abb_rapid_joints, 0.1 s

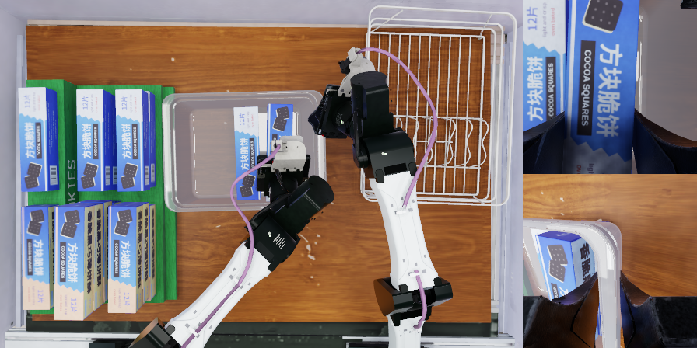R joints 14 149 148 -56 -17 22, 562 -110 109, 44 40 -81, 3 -90 -43, 17. L joints -45 136 114 -33 -34 -33, 462 -33 80, 74 5 -67, 4 -100 -4, 53. Camera 452 8 971, -2 0 -100, 2 -100 0
T_ROB_R: MoveAbsJ [13.6,149.3,147.6,-55.6,-17.0,22.2], vmax, fine, tool0;
T_ROB_R: g_MoveTo 17.2;
T_ROB_L: MoveAbsJ [-44.6,136.0,114.2,-32.9,-33.7,-33.5], vmax, fine, tool0;
T_ROB_L: g_MoveTo 53.3;

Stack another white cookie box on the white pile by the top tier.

T_ROB_R: MoveAbsJ [13.8,150.0,148.6,-56.7,-16.1,22.4], vmax, fine, tool0;
T_ROB_R: g_MoveTo 0.0;
T_ROB_L: MoveAbsJ [-45.0,134.0,113.2,-32.2,-34.3,-33.6], vmax, fine, tool0;
T_ROB_L: g_MoveTo 12.5;
